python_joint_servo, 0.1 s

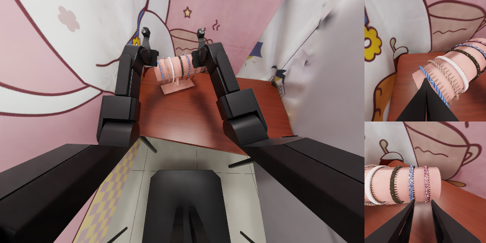R joints -46 -3 16 -66 -11 1 61, 779 -50 205, 73 24 -63, 31 -95 0, 35. L joints 43 -6 -5 70 12 -11 -57, 786 175 213, 80 -20 -56, -25 -97 -1, 0. Torso joints 79. Base. Camera 220 26 522, 50 0 -87, 0 -100 0
right.servo_j([-0.803, -0.054, 0.283, -1.157, -0.186, 0.017, 1.059])
right.gripper.move(0.035)
left.servo_j([0.757, -0.100, -0.092, 1.217, 0.215, -0.185, -1.000])
left.gripper.move(0.000)
torso.move(0.079)
base.move(0.000, 0.000, 0.000)

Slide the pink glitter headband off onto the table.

right.servo_j([-0.803, -0.054, 0.283, -1.143, -0.188, 0.022, 1.047])
left.servo_j([0.728, -0.107, -0.093, 1.201, 0.218, -0.188, -1.008])
